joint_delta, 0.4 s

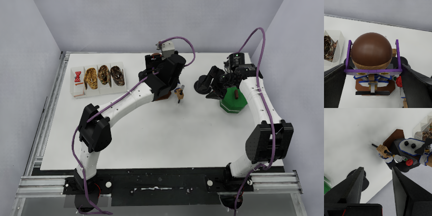R joints 2 91 84 -54 -25 34, 355 -200 200, 42 44 -80, 29 76 57, 53. L joints -48 115 108 -17 -57 -22, 455 0 270, 95 19 -23, 20 -98 1, 81. Camera -170 17 962, 50 -3 -87, -2 -100 3

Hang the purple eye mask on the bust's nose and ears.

R500500500500500500499 L503492477497511494460
